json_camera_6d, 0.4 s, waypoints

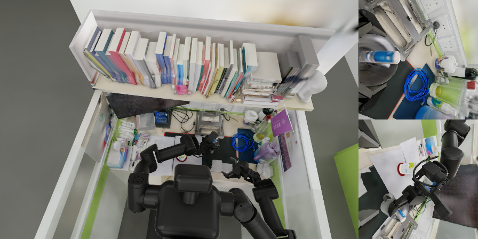R 293 290 1255, -75 -26 60, 57 -71 40, 106. L 256 161 1415, 58 -11 81, 63 69 -36, 85. Camera 1435, 2 -48 -88
{"right": {"position": [0.293, 0.290, 1.255], "rotation": [-0.325, -0.650, -0.687, 0.573, -0.713, 0.404], "gripper": 0.106}, "left": {"position": [0.256, 0.161, 1.415], "rotation": [0.511, -0.719, -0.471, 0.632, 0.686, -0.361], "gripper": 0.085}}

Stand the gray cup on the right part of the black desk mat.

{"right": {"position": [0.293, 0.290, 1.255], "rotation": [-0.326, -0.650, -0.686, 0.573, -0.713, 0.404], "gripper": 0.106}, "left": {"position": [0.277, 0.173, 1.424], "rotation": [0.523, -0.703, -0.482, 0.610, 0.704, -0.364], "gripper": 0.044}}
